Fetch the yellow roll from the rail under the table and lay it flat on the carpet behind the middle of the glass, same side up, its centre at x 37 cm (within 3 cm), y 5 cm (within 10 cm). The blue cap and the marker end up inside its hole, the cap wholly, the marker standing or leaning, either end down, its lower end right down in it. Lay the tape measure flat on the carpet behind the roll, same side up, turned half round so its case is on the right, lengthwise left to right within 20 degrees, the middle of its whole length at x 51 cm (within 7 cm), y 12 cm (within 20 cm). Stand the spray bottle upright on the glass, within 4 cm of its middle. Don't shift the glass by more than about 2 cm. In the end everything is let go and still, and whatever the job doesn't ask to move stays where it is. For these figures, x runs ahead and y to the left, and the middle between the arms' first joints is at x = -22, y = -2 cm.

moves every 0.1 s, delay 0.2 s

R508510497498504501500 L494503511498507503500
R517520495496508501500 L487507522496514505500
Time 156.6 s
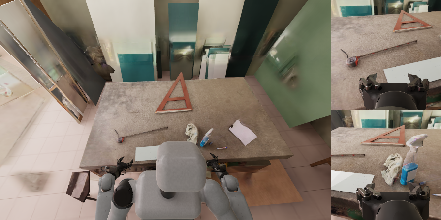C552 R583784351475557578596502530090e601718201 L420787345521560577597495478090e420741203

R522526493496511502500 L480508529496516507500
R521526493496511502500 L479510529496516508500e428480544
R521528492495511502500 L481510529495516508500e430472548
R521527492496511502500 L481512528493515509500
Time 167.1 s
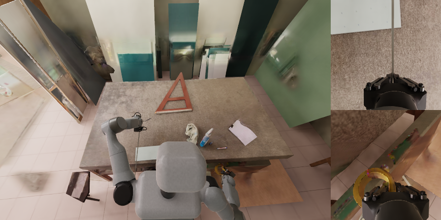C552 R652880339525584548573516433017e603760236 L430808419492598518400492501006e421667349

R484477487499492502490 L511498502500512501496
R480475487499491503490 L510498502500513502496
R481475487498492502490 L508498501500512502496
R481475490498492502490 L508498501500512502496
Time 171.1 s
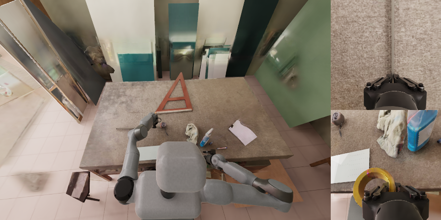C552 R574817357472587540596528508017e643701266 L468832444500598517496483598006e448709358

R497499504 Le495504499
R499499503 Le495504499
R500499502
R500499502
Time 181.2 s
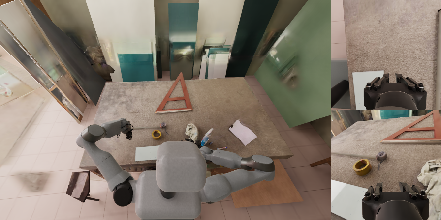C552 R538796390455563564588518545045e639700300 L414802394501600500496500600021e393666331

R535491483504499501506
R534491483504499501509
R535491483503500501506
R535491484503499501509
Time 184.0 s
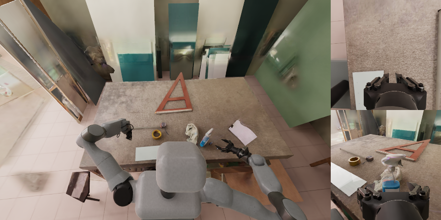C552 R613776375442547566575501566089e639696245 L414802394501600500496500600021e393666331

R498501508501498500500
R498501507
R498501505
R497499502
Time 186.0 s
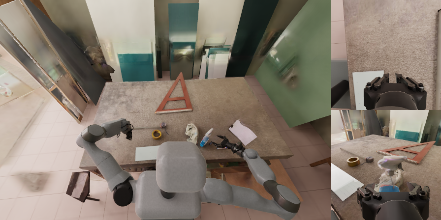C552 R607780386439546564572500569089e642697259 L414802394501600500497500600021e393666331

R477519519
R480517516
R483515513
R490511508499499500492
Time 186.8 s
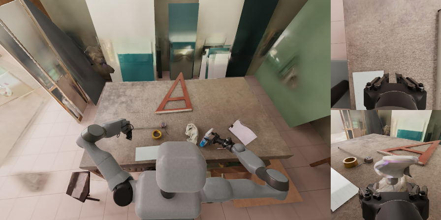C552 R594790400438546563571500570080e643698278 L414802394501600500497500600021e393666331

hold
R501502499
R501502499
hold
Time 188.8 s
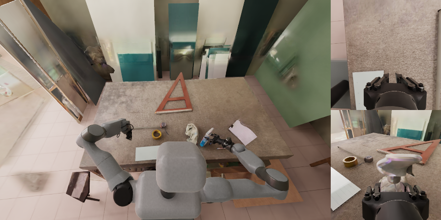C552 R594790400438547563571500570052e643698278 L414802394501600500497500600021e393666331

hold
R500488500
R500477500
R500464503
R499458505
R498471505503500501490
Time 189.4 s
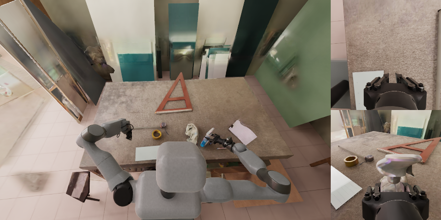C552 R594787398438549562571501570051e644698275 L414802394501600500497500600021e393666331

R499485504
R498495502
R498495502
R498495502
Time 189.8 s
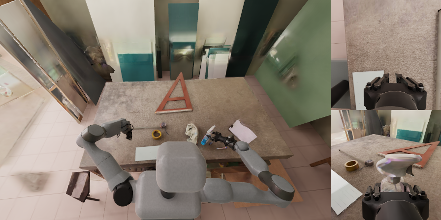C552 R594779399438548563571501570051e643698270 L414802394501600500497500600021e393666331

R498495502
R498496502
R499497501
hold
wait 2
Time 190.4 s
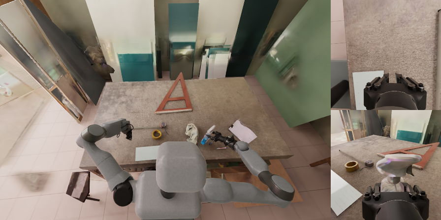C552 R594778400438547563571500570051e643698270 L414802394501600500497500600021e393666331

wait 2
R489494499500499500490
R479489497501498500490
R471484496502497500490
R470484495501497500490
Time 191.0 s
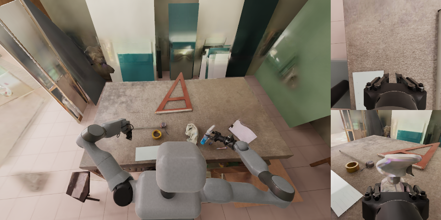C552 R591777399437547562571500571051e643698269 L414802394501600500497500600021e393666331

R468485494501497500490
R467486495501497500490
R466488494500497501490
R465489493501497501490
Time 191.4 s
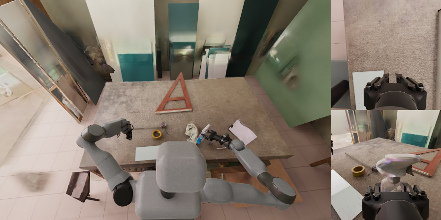C552 R581771398435546561568499573051e643698268 L414802394501600500497500600021e393666331

R464492493501496500490
R463495492500496500490
R463497492500496500490
R462498491500496500490
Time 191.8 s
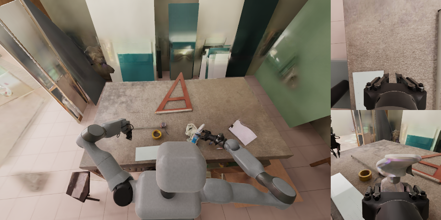C552 R567767395432545559565499576051e643698268 L414802394501600500497500600021e393666331

R463501491499497500490
R462504490499497500490
R462506489499496500490
R462508488499496500490
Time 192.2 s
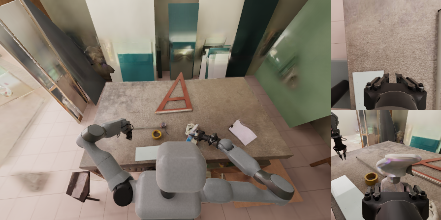C552 R552765393430544556562499578051e644698273 L414802394501600500497500600021e393666331

R462508488499496500490
R462509487499495500490
R462509487499496499490
R463510487499496499490
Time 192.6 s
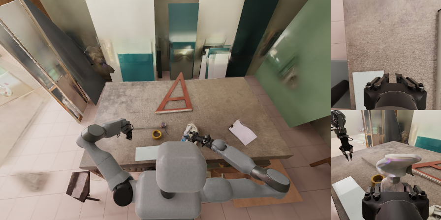C552 R539766391428544554560499580051e643698279 L414802394501600500497500600021e393666331

R461509485498495500490
R462510486498496500490
R462510486499496500490
R462510485499496500490
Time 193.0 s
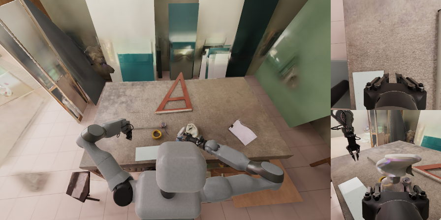C552 R524769387426545550556499583051e642698290 L414802394501600500497500600021e393666331

R462509485499496500490
R462509484499496499490
R462509484499496499490
R462509484499495500490
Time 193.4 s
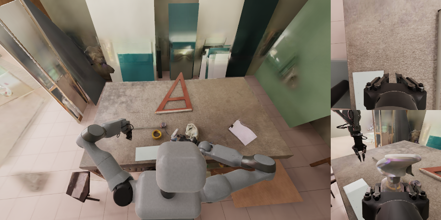C552 R510771383424545547553499585051e639699302 L414802394501600500497500600021e393666331

R462508484499496500490
R462508485499496500490e480503536
R462510484499496499490e478505536
R464512485500496499490
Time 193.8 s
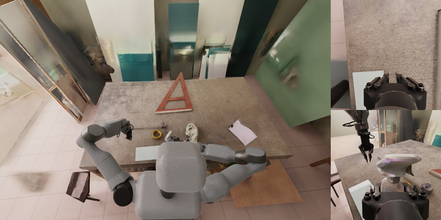C552 R496774379423545544550500587051e633701314 L414802394501600500497500600021e393666331

R477508489
R483513491
R486516495
R484518493499498499490
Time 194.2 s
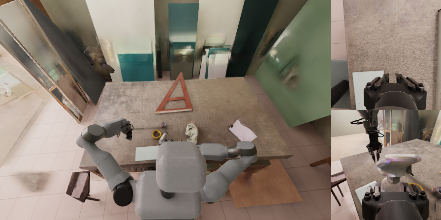C552 R485777375421546541547500588051e626703325 L414802394501600500497500600021e393666331

R489513493
R495512496
R499513498
R500513498
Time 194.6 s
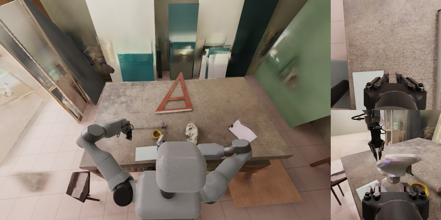C552 R480782374421546540546501589051e622706329 L414802394501600500497500600021e393666331

R500512498
R499510498
R499510498
R500510498
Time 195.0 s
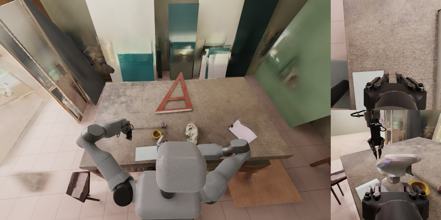C552 R480785374421546540546501589051e621707330 L414802394501600500497500600021e393666331

R500510498
R500507498
R499504498
R499503498
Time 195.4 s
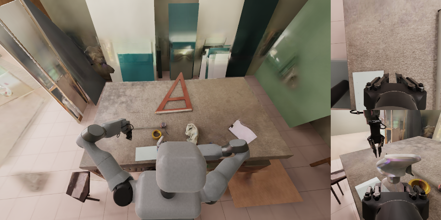C552 R480788374421546540546501589051e621709331 L414802394501600500497500600021e393666331

R500503498
R500502499
R500502499
R500502499
R500502499
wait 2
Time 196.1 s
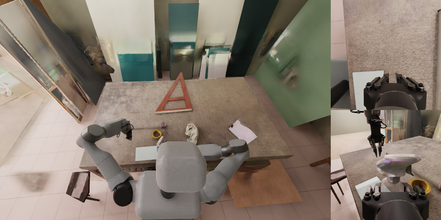C552 R480788374421547540546501589051e620709331 L414802394501600500497500600021e393666331

hold
hold
R500500500500500500533
R500500500500500500532
R500501499500500499524
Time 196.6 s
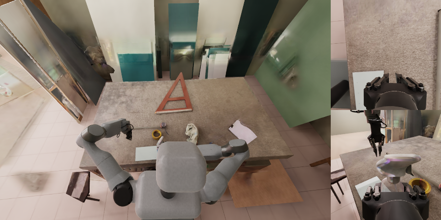C552 R480789374421547540546501589055e620709331 L414802394501600500497500600021e393666331

R501502499500500499507
hold
hold
hold
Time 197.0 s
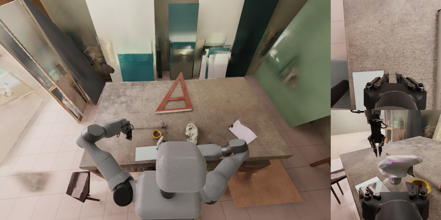C552 R480788374421547540546500589082e620709331 L414802394501600500497500600021e393666331

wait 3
R511493495
R521487489
R529484488
R531483488
R534486491501499499500
R535489494501497497500
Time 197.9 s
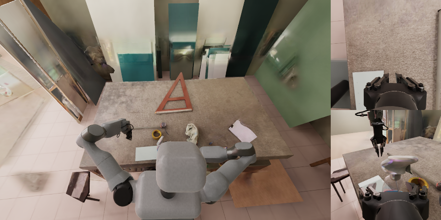C552 R487784368421547539545500589082e628705322 L414802394501600500497500600021e393666331

R539495502502496495500
R539497506502496495500
R541503511502497495500
R540505513503496495500
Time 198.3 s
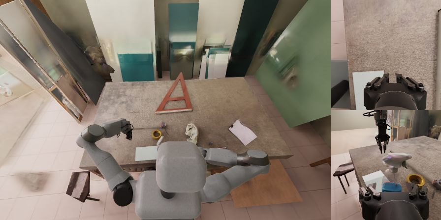C552 R498780364420549534538498592082e636700309 L414802394501600500497500600021e393666331

R540508513502496494500
R539508514502496494500
R538508515502496494500
R537508515502495493500
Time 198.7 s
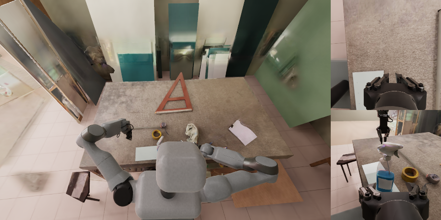C552 R515783366422556528529492595082e640697296 L414802394501600500497500600021e393666331

R536508515503495493500
R536507516503495493500
R536508515502494493493
R536507517502494492493
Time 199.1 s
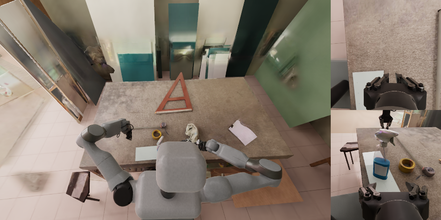C552 R529787370425563523519488597082e641696292 L414802394501600500497500600021e393666331

R535508517502494492491
R533507517503493492495
R534508516502493491493
R534507516502493491495
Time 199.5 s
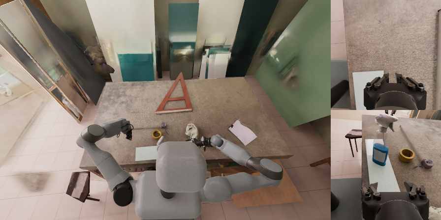C552 R544791374431570517508484598074e641696292 L414802394501600500497500600021e393666331

R533507516502493491492
R533507516502493491494
R533507515502493492492
R534507515501493492495
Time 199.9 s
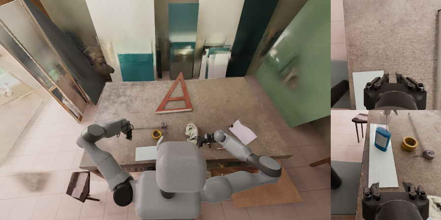C552 R556795378438578511496483598067e641695295 L414802394501600500497500600021e393666331

R534508514501494491493
R534508514501493491495
R533507512501493491492
R534507514501493491494
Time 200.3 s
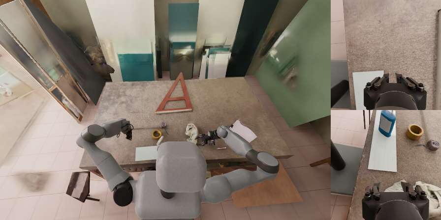C552 R570798383447585507484482597058e639693300 L414802394501600500497500600021e393666331

R533507513501493492492
R535508513501493491495
R535507512500493491492
R534506513500493491495
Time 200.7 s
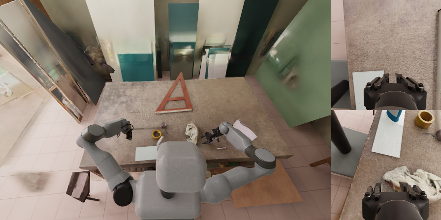C552 R586802388459591502469484594048e637692306 L414802394501600500497500600021e393666331

R534506513500493490493
R534507512499493490495
R533509512499493491500
R532511511499493491500
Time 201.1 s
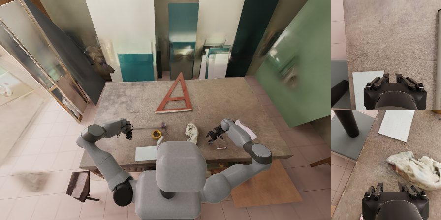C552 R600804392472596498458489590040e634691311 L414802394501600500497500600021e393666331

R520508505499496495500
R515510504499497496500
R517513504499496496500
R517513504498496496500
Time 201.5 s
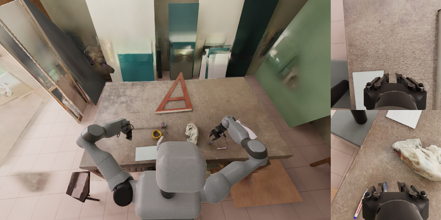C552 R611807396481598496450494586038e631690317 L414802394501600500497500600021e393666331

R511509503499498497500
R507509502499499498500
R506510501499499499500
R506510501499499499500
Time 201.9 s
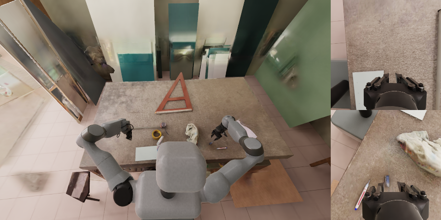C552 R616810397486599494446498584038e629691321 L414802394501600500497500600021e393666331

R505509500499498499500
R504508500
R503508500499499499500
R504507500
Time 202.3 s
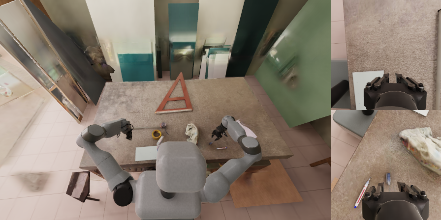C552 R619814398487599492444499583038e627693324 L414802394501600500497500600021e393666331

R503507501
R503505500
R501503499
hold
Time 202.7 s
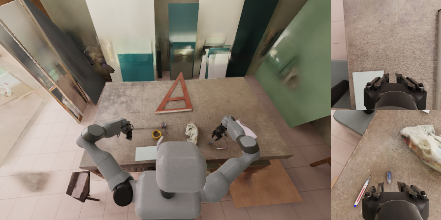C552 R620816398488599492444500583038e626694325 L414802394501600500497500600021e393666331

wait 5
R499511499
R498521499500501499500
R497530495
R496533495
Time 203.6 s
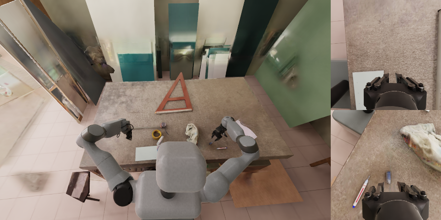C552 R620819399488599492444500583038e626695326 L414802394501600500497500600021e393666331

R497530495
R498526496
R499517498499500500492
R500510498499500500492
